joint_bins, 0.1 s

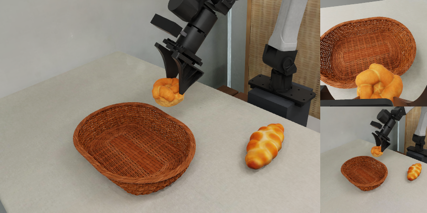R joints -17 77 56 -24 -4 -5, 339 -94 135, 69 -13 -71, -18 -98 1, 55. Camera 792 459 548, -48 -68 -55, -77 63 -11

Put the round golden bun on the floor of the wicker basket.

134 136 136 128 132 131 181
